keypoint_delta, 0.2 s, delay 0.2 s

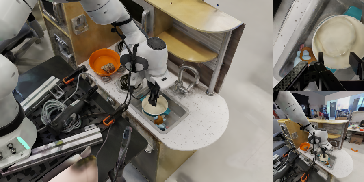R 83 1020 789, 3 100 2, 25 -3 97, 49. Camera 1136, 0 77 64, 100 0 0

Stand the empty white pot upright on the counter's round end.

R505505505498499499500499499
